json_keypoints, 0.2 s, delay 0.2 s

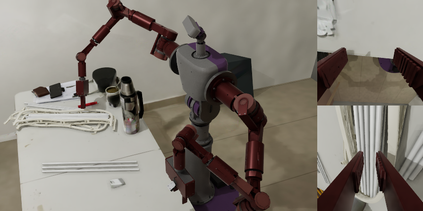R 515 -491 84, 21 42 -88, -40 -79 -47, 16. L 367 405 129, -7 -3 -100, 0 -100 3, 66. Base. Head -20 54. Camera 914 1260 1279, -38 -73 -56, -89 46 0
{"right": {"points": [490.0, -541.2, 190.4, 522.5, -476.8, 92.8, 508.1, -505.3, 75.9]}, "left": {"points": [375.4, 407.6, 248.4, 366.9, 361.5, 129.8, 366.6, 447.5, 127.7]}, "base": [0.0, 0.0, 0.000], "head": [-0.341, 0.942]}

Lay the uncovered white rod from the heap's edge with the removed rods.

{"right": {"points": [491.7, -540.9, 189.2, 525.5, -476.4, 92.2, 511.5, -504.4, 75.2]}, "left": {"points": [375.5, 407.5, 248.4, 366.9, 361.5, 129.8, 366.6, 447.6, 127.7]}, "head": [-0.340, 0.941]}
